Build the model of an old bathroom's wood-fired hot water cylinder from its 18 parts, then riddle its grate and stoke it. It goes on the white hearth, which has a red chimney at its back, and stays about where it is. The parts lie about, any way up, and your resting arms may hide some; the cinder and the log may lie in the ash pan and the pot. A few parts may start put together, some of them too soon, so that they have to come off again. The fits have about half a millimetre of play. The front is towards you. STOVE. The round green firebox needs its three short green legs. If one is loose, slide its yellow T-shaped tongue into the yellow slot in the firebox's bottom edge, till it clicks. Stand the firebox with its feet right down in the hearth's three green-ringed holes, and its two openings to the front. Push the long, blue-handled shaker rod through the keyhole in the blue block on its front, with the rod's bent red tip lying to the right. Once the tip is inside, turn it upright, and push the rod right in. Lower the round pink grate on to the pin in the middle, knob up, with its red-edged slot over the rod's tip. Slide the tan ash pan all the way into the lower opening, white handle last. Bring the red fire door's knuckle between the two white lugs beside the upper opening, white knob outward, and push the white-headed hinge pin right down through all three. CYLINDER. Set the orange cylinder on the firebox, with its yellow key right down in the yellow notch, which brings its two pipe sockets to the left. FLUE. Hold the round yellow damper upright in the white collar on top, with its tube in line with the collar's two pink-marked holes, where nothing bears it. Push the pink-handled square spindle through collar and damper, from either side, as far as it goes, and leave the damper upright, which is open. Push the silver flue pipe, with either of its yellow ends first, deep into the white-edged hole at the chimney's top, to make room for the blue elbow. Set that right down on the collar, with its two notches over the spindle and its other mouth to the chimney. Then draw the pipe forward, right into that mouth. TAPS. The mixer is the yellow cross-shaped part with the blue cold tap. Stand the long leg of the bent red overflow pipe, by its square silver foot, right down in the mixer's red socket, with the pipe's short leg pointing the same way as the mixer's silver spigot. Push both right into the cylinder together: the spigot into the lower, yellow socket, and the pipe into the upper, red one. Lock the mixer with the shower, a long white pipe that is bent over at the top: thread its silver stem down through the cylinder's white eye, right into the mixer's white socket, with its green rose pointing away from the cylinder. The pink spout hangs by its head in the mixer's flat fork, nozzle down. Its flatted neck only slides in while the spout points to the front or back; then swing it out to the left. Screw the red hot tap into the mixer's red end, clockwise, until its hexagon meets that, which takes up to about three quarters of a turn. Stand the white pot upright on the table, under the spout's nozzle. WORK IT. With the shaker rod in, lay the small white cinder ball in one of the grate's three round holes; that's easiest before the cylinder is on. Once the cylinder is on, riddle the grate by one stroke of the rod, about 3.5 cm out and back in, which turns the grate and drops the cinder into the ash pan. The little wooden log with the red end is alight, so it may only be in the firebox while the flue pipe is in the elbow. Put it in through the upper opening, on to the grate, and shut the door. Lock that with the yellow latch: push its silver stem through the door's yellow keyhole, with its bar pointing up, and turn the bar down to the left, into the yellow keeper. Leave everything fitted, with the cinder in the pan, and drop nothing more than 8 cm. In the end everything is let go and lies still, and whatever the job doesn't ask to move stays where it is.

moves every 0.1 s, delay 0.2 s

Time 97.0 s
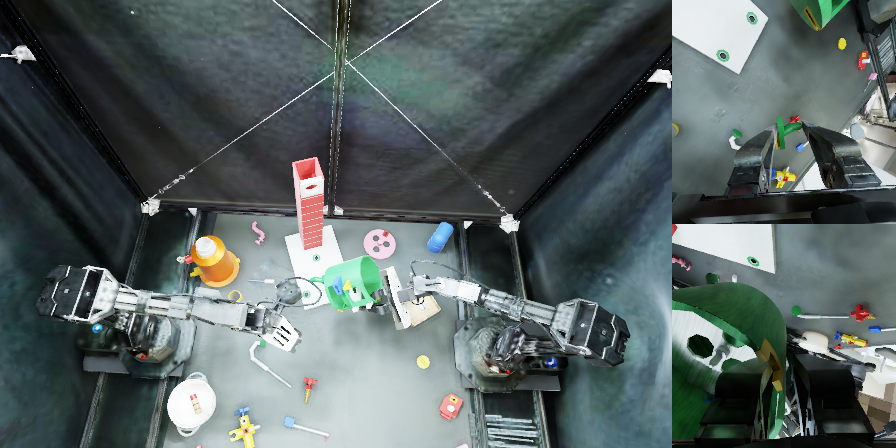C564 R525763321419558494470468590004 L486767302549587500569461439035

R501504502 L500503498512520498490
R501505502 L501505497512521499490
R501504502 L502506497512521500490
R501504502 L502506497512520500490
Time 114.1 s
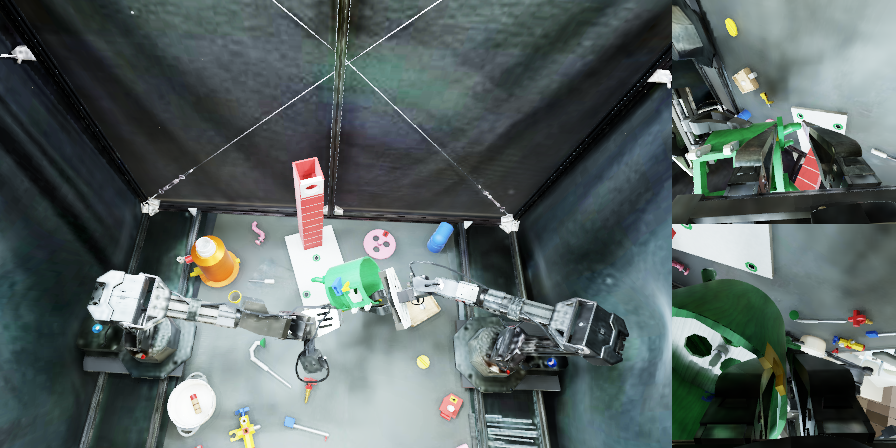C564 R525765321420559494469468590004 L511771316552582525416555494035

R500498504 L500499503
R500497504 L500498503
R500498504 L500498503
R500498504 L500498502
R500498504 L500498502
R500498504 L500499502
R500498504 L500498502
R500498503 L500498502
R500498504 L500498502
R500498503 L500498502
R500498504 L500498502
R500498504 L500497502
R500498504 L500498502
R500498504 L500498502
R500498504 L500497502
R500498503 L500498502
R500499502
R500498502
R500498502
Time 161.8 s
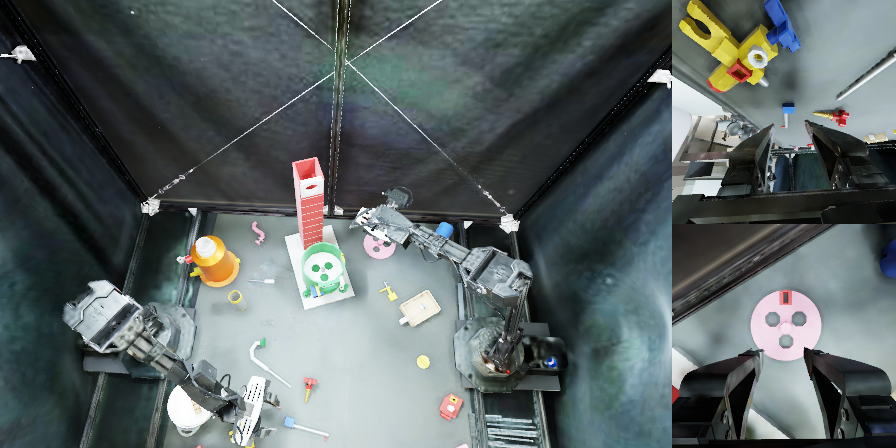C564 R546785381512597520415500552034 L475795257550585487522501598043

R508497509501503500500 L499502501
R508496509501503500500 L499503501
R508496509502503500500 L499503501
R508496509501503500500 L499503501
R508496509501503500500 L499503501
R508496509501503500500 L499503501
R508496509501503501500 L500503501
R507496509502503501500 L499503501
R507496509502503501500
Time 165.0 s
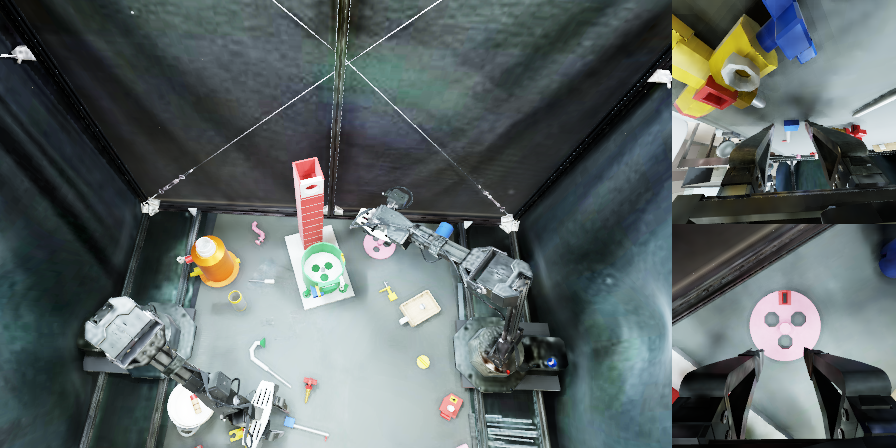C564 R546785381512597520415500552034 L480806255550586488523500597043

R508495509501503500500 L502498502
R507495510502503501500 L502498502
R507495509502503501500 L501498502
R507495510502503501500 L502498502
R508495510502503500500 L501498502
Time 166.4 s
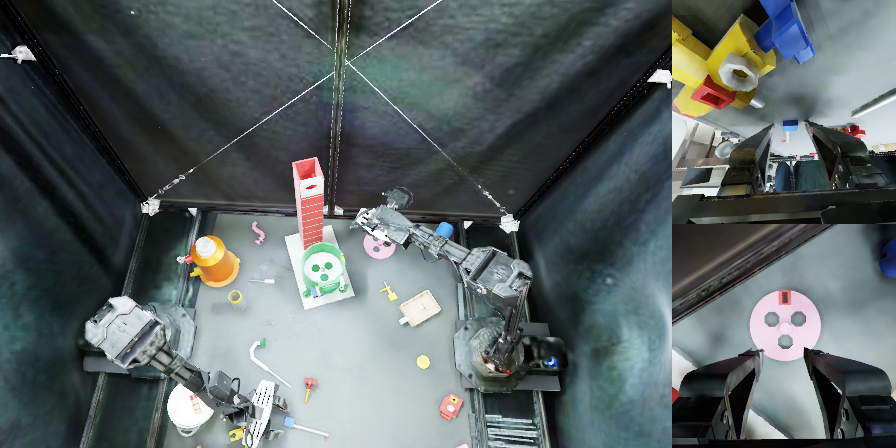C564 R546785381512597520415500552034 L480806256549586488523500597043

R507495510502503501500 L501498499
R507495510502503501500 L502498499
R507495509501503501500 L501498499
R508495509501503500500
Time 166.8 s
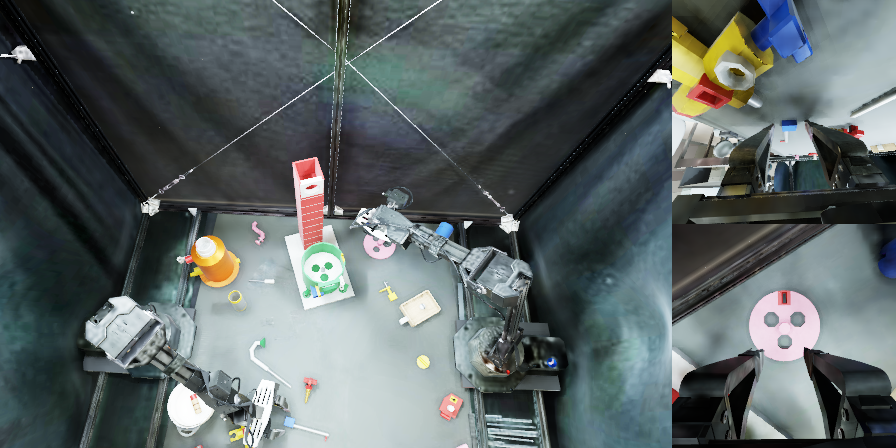C564 R546785381512597520415500552034 L480806256550586489522500598043

R508496509501503500500 L501497499
R507495509501503501500
R507496509501503501500
R507495509502503500500 L501498499
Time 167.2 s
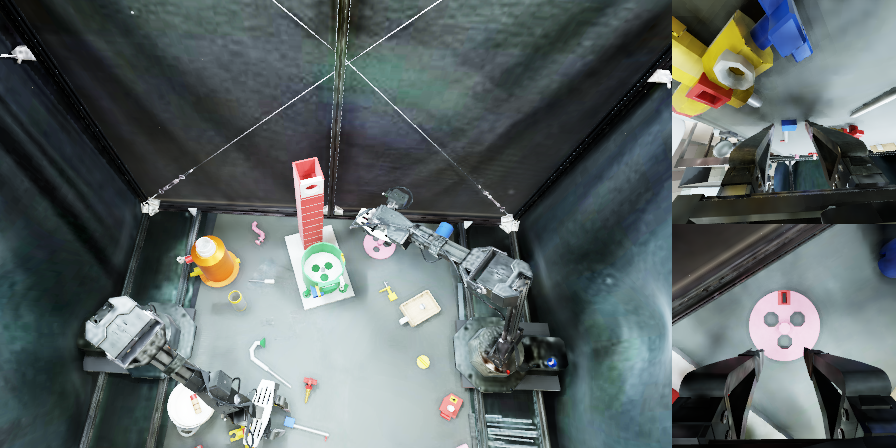C564 R546785381512597520415500552034 L480806256550586489522500598043

R507495510502503500500
R507496510502503500500 L501498499
R506495509501503501500 L501498499
R507496509501503501500
R507496509501503501500
R507495509502503500500
R507495510502503500500
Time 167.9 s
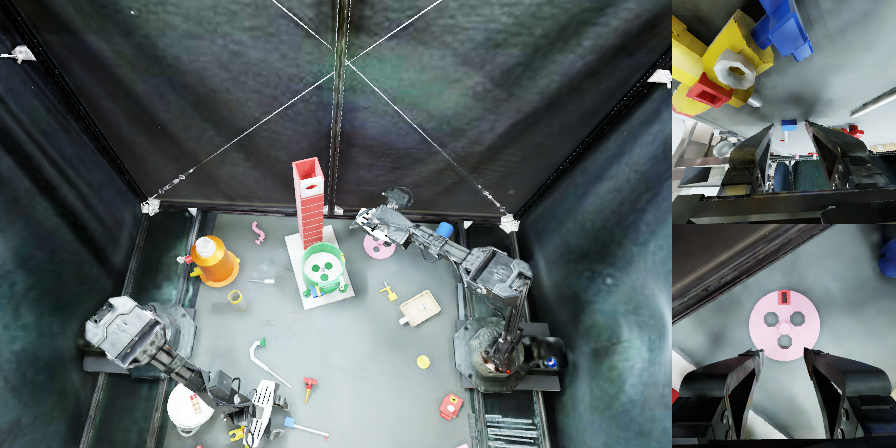C564 R546785381512597520415500552034 L480806256550586489522500598043

R507496509501503500500
R508496509501503501500
R507496509501503501500 L500498500500500500460
R507495509502503501500 L500500501500500500460
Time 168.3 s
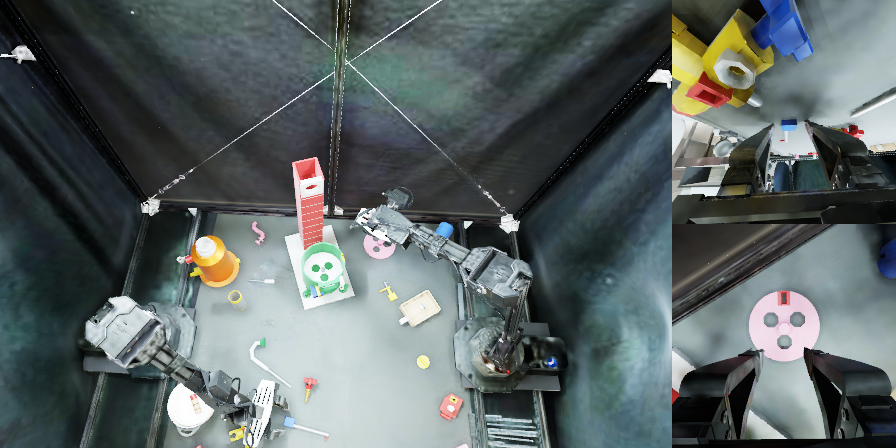C564 R546785381513597520415500552034 L480805256550586488522501598043

R507495510502503500500 L500499501500500500473
R508495509501503500500 L500500500501501500480
R508495509501503500500 L500500500501500500480
R507495509501503501500 L501500500501500500480
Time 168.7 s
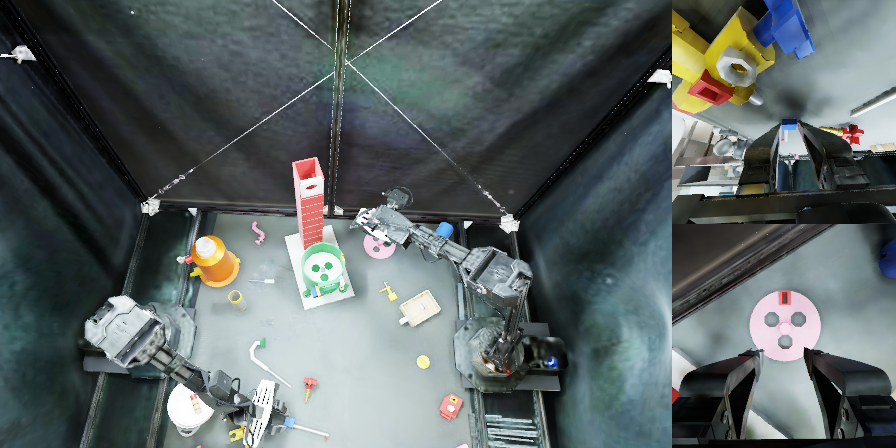C564 R546785381512597520415500552034 L480805256550586488521501598022

R506495509502503501500
R507496509502503501500
R507495509501503501500
R508495509501503500500
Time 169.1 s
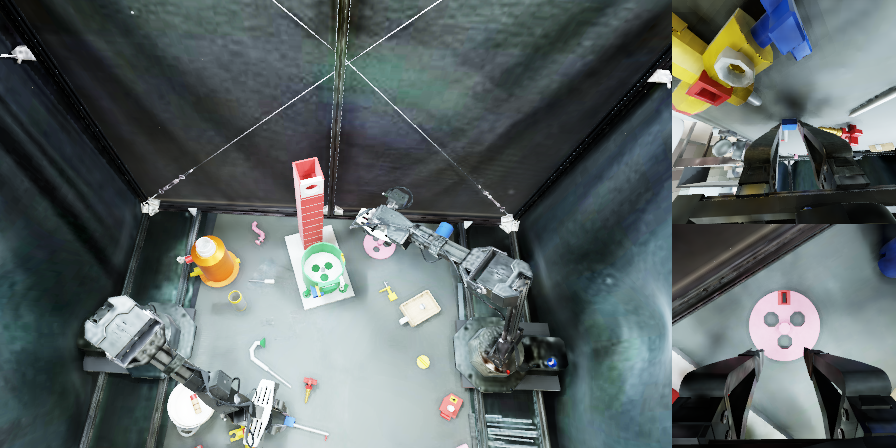C564 R546785381512597520415500552034 L480805256550586489521500598022

R507494509501503500500
R507495509501503500500
R507495509502503501500
R507495510502503501500
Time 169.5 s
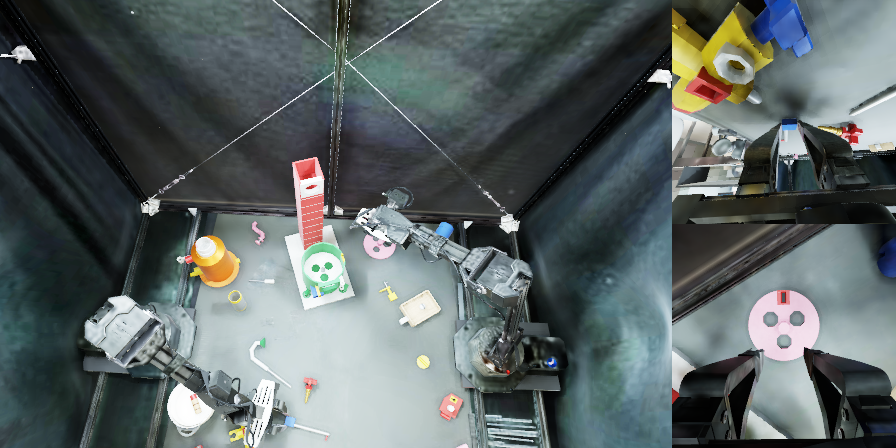C564 R546785381513597520415501552034 L480805256550586489521500598022

R507496510502503501500
R507495509501503500500
R507495509501503500500
R507495509501503500500
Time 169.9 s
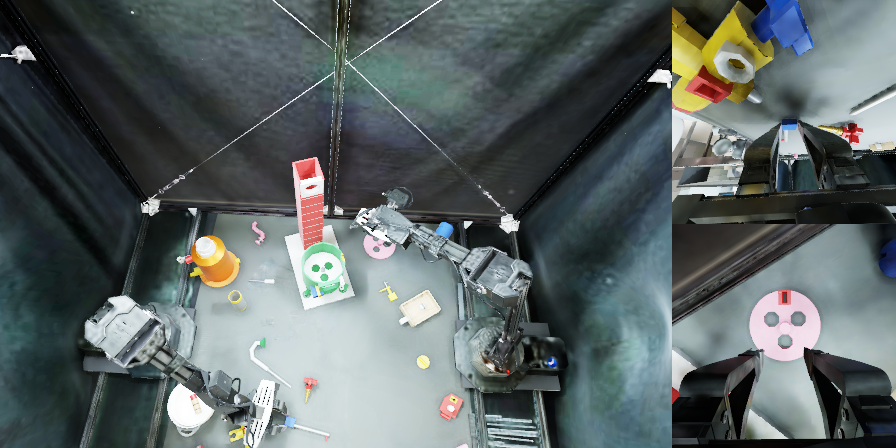C564 R546785381512597520415500552034 L480805256550586489521500598022

R507495510502503501500
R506495510502503501500
R506495510502503501500
R507495510502503501500
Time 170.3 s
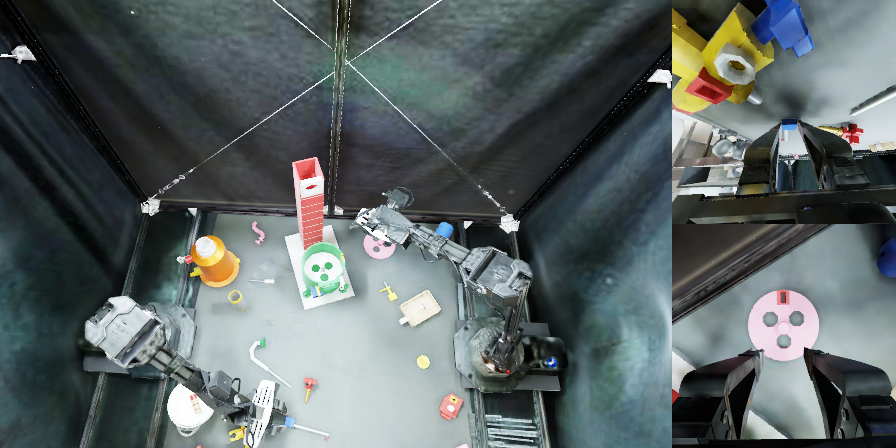C564 R546785381513597520415500552034 L480805256550586489521500598022

R508495510502503500500
R508495510501503500500
R508495509501503500500
R507496509501503500500
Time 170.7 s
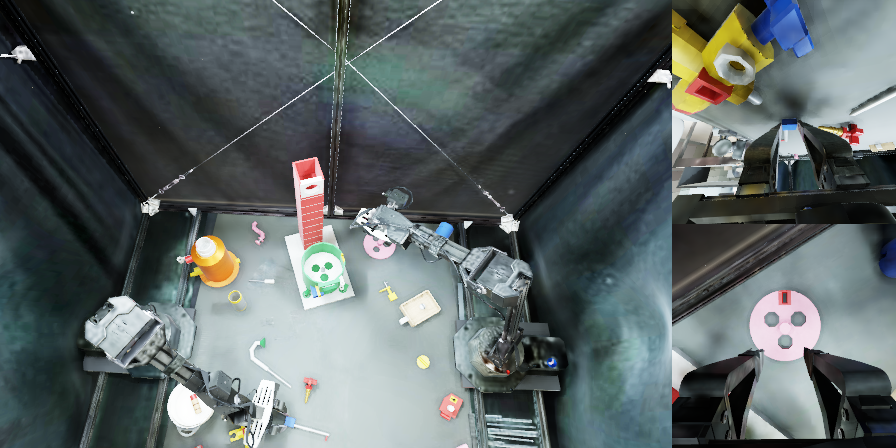C564 R546785381512597520415500552034 L480805256550586489521500598022

R507496509502503501500
R507495510502503501500
R507495510502503501500
R508495509501503500500
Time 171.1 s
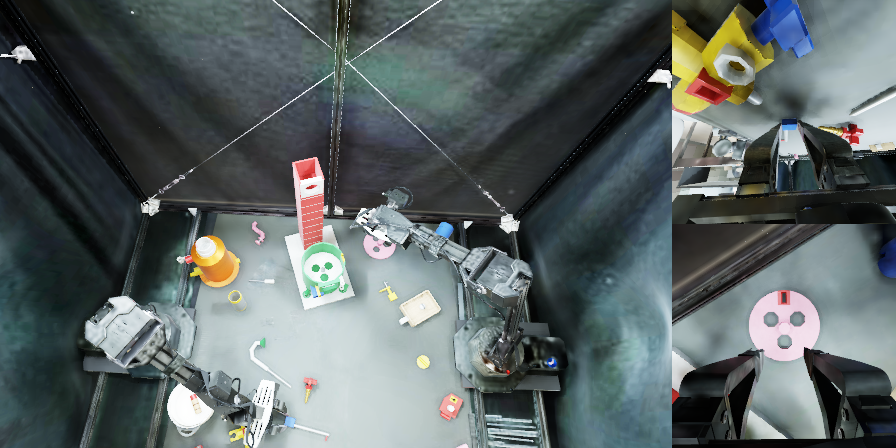C564 R546785381512597520415500552034 L480805256550586489521500598022

R508495509501503500500
R508495510501503500500 L501482498
R506494509502503501500 L502466498499500499490
R507496509502503501500 L503460498498494499490
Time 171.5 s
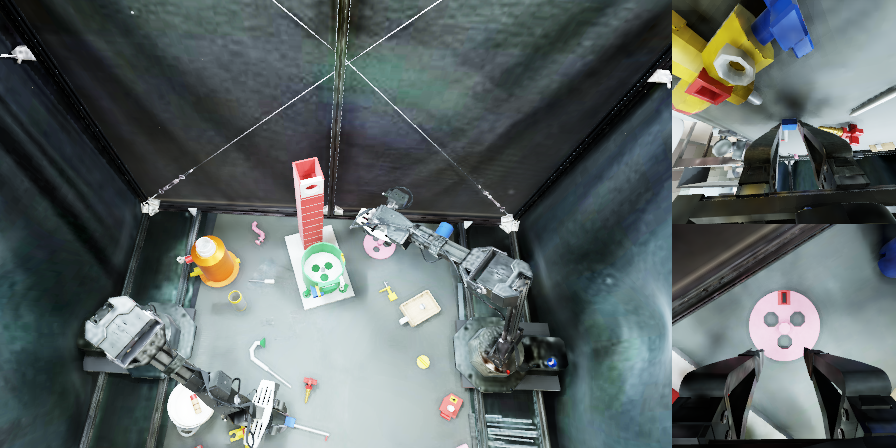C564 R546785381513597520415500552034 L480805256549586489522500598022

R507495510502503501500 L503465499497488499490
R508495509501503500500 L504476503499483499490
R508496508501503500500 L506482505500480499490
R508494509501503501500 L509485509500479499490
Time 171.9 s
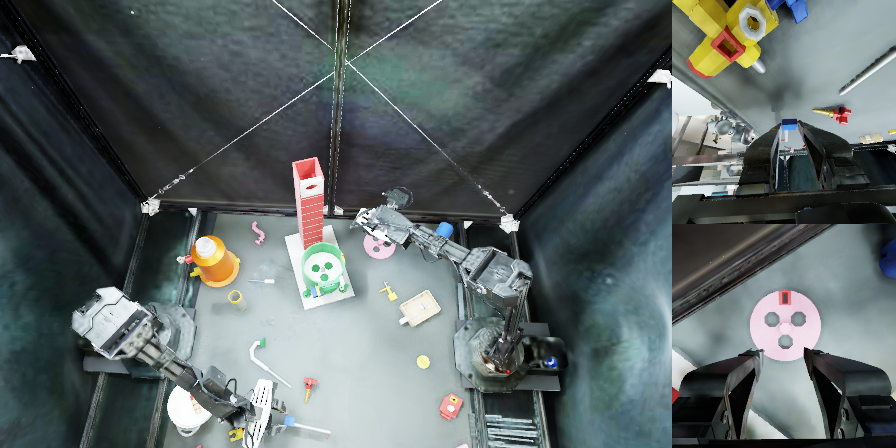C564 R546785381512597520415500552034 L481795256550586493514500599022

R507495509501503501500 L510486510500478499490
R507495509502503500500 L511489511500478499490
R507495510502503500500 L511490512501478499490
R507495510502503500500 L510492511501482499490
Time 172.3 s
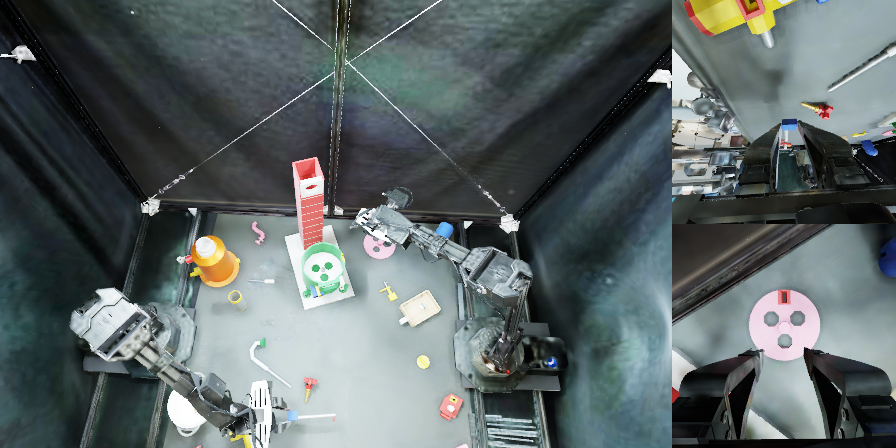C564 R546785381512597520415500552034 L483790259550586506487500599022

R508496509501503501500 L509494510500485499490
R507494509501503501500 L509495509499487499490
R507495509501503501500 L509495510499487500490
R508495509501503500500 L512494514500483500490
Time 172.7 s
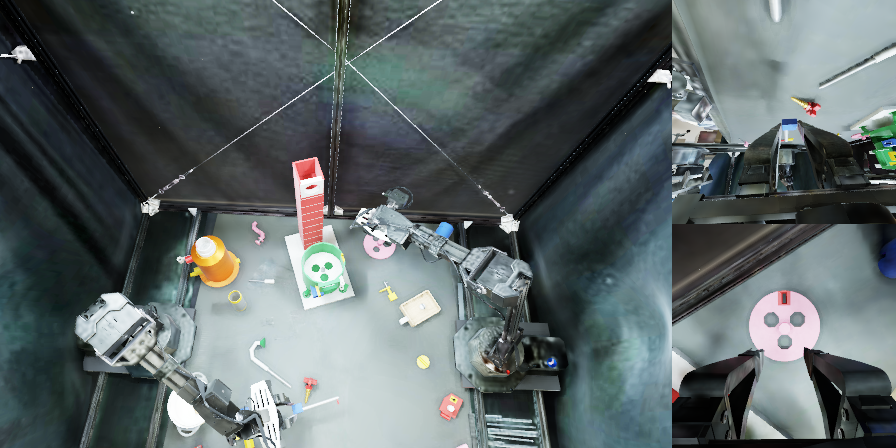C564 R546785381512597520415500552034 L486788262548586517467500594022

R507495509502503500500 L514494519500479499490
R507495510502503500500 L516494522500476499490
R507495510502503501500 L516494522500476499490
R506495509501503501500 L517495524500476499490
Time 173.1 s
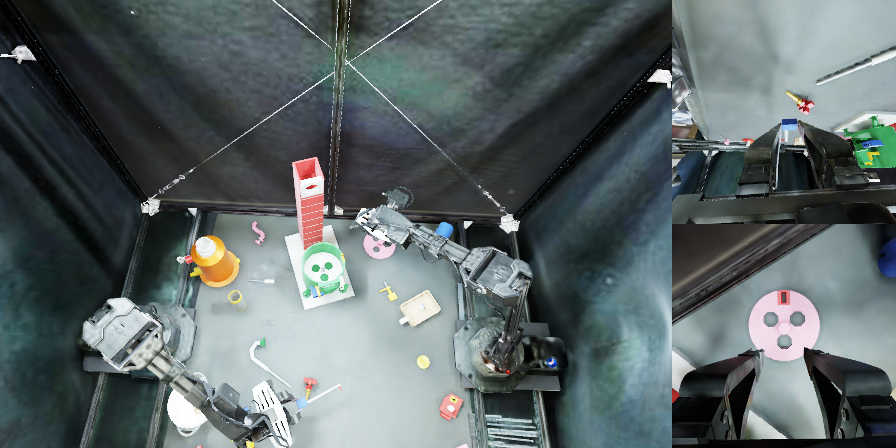C564 R546785381513597520415500552034 L489787266544586526449500586022

R507495509501503501500 L517494523500476499490
R508495509501503500500 L517495524500476499490
R507495510502503500500 L517495525500475499490
R507495509502503501500 L516495525500476499490
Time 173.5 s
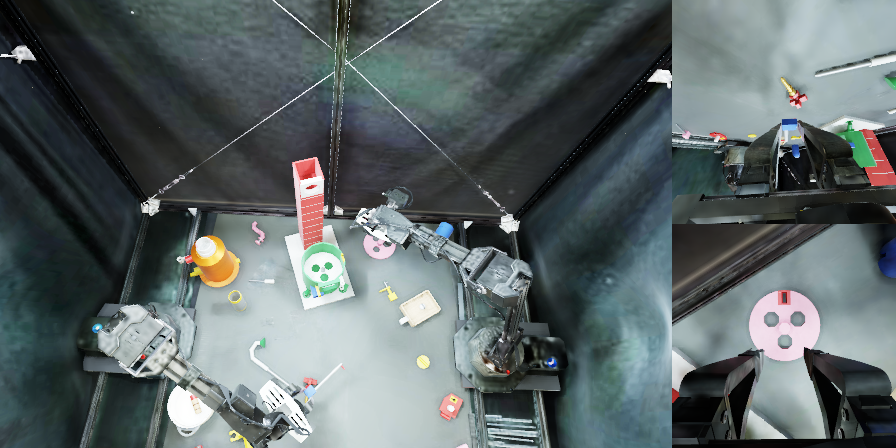C564 R546785381512597520415500552034 L494787272535586537428500569022

R507495509502503501500 L516495525500476499490
R507495509501503501500 L514496525500476498490
R508495509501503500500 L514496526500475498490
R507495509501503500500 L513496525499476498490
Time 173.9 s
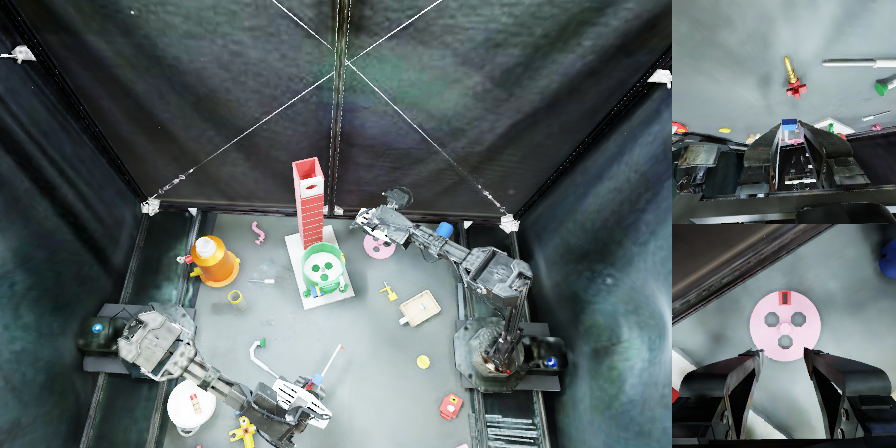C564 R546785381512597521415500552034 L499787279523586546411499546022

R508495509501503500500 L512495525500476499490
R507495510502503501500 L511495525500476499490
R506495510502503501500 L510494525500476498490
R507495509501503501500 L508494525500476498490
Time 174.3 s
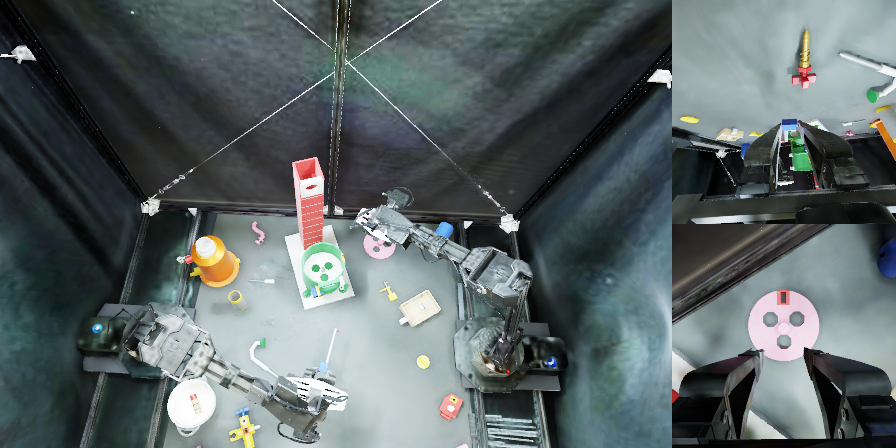C564 R546785381513597520415500552034 L503787286510586551402499520022

R507495509501503500500 L507495524500476498490
R507495509502503500500 L505494524500476499490
R507495509502503500500 L504494522500477498490
R507495510502503501500 L503493517500483498490
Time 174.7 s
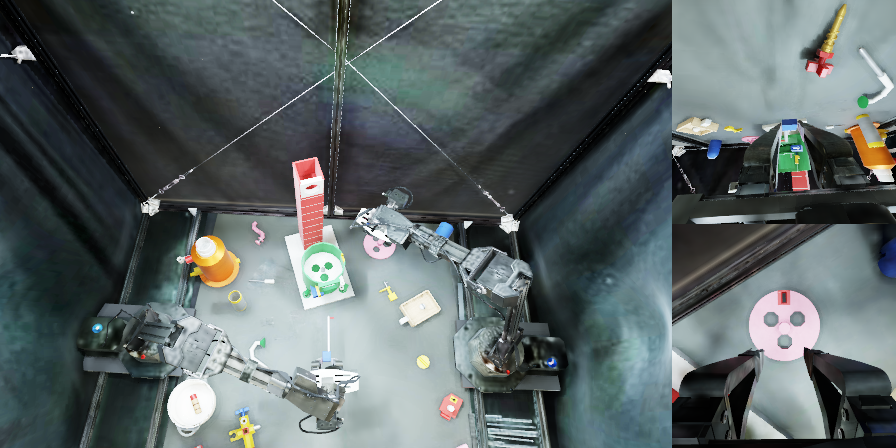C564 R546785381513597520415500552034 L505787292498585552400500496022

R506495509501502501500 L501493515500490498490
R507495509501503501500 L500491513499493498490
R507495509501503501500 L499491513499494498490
R507495510502503500500 L499490514500494498490
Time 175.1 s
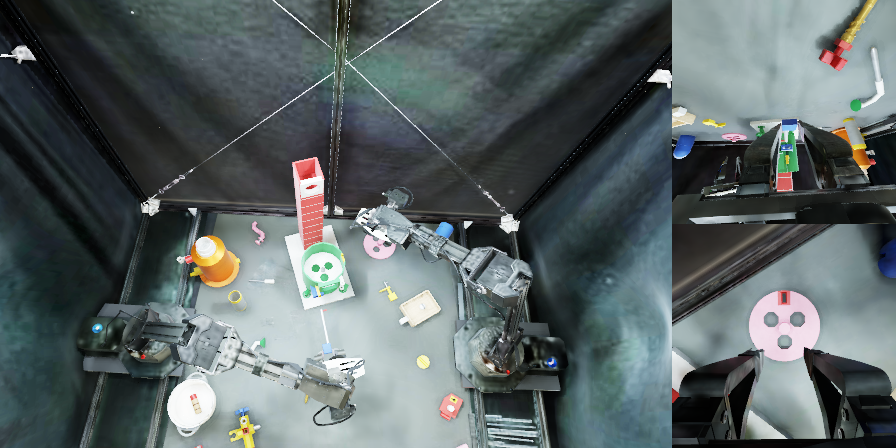C564 R546785381513597520415500552034 L505787297487585550403499476022

R507495510502503500500 L498490514500494498490
R507495510501503501500 L498490513500494497490
R507495509501503501500 L500491510500496497490
R507494509502503501500 L501491507500498498490
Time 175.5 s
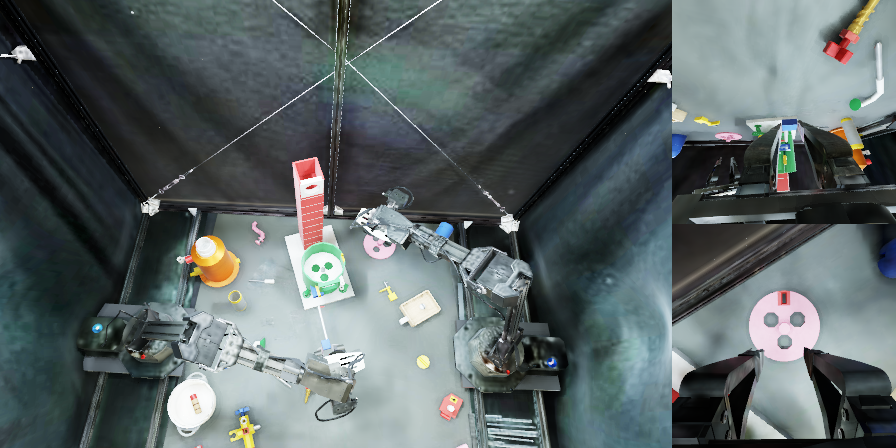C564 R546785381513597520415500552034 L505787300484585550404499472022

R507495509502503500500 L500491505
R507495509502503500500 L501491505
R508495509501503500500 L500491505
R507495509501503500500 L500491505
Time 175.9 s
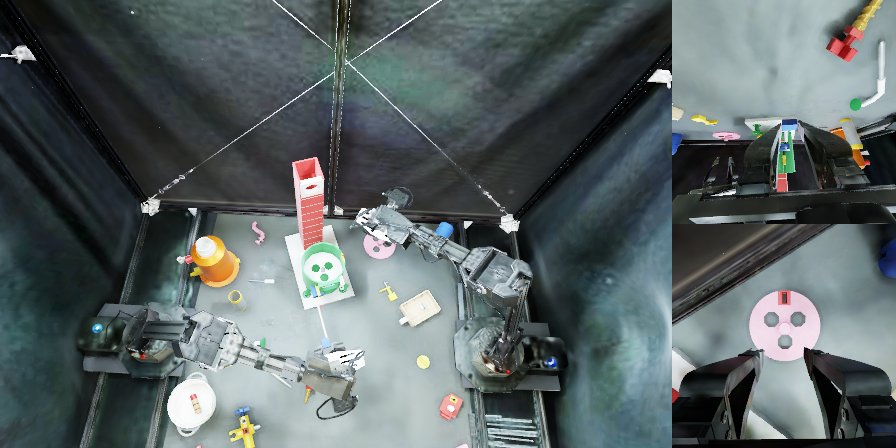C564 R546785381513597520415500552034 L505787301484585550404499470022

R506495509501503501500 L501491505
R506496509 L501491505
R507496509502503501500 L500491505
R507495510502503501500 L501491505
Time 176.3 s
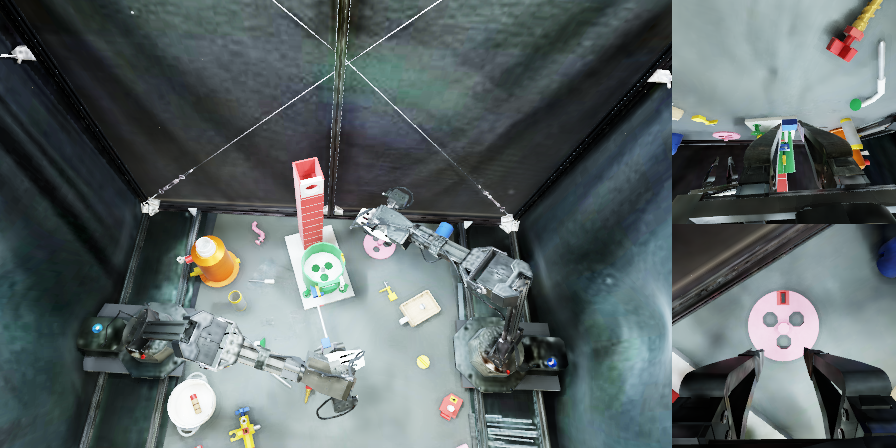C564 R546785381513597520415500553034 L505787301484585550404499470022

R507495510502503500500 L501491504
R508496509 L501491504
R508494509501503500500 L501491505
R507495509501503501500 L501491504
